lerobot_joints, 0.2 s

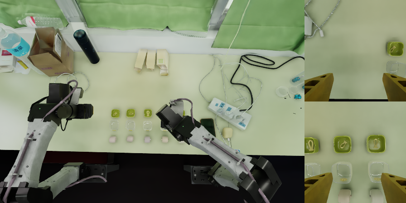R joints 46 86 58 -46 17 46, 249 -117 111, 40 0 -92, -3 -100 -2, 67. L joints 1 75 62 -59 1 1, 278 310 161, 31 0 -95, -1 -100 0, 67. Camera 70 -26 903, 32 1 -95, 1 -100 -1
{"right_j1.pos": 45.9, "right_j2.pos": 85.5, "right_j3.pos": 57.7, "right_j4.pos": -45.6, "right_j5.pos": 16.7, "right_j6.pos": 45.8, "right_grip.pos": 71, "left_j1.pos": 0.5, "left_j2.pos": 75.0, "left_j3.pos": 61.9, "left_j4.pos": -59.2, "left_j5.pos": 0.8, "left_j6.pos": 1.0, "left_grip.pos": 72}

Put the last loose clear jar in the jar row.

{"right_j1.pos": 39.5, "right_j2.pos": 80.2, "right_j3.pos": 56.3, "right_j4.pos": -48.7, "right_j5.pos": 13.4, "right_j6.pos": 37.7, "right_grip.pos": 71, "left_j1.pos": 0.5, "left_j2.pos": 75.0, "left_j3.pos": 61.9, "left_j4.pos": -59.2, "left_j5.pos": 0.8, "left_j6.pos": 1.0, "left_grip.pos": 72}
